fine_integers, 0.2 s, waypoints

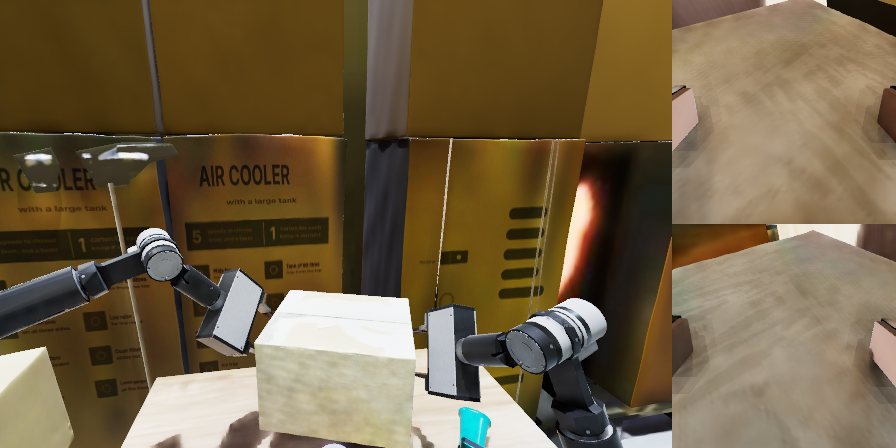R 690 -159 220, 78 26 -57, -61 10 -79, 74. L 740 152 220, 47 -46 -75, 81 -12 58, 74. Base. Camera 111 0 623, 97 1 -23, 1 -100 0
68968,-15866,22009,-15977,15518,-5430,7400,73952,15197,22012,19376,14597,1325,7400,0,0,0

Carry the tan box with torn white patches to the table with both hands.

66961,-15391,21009,-15308,16332,-5889,7400,74952,15210,20812,20079,13591,890,7400,24,36,5
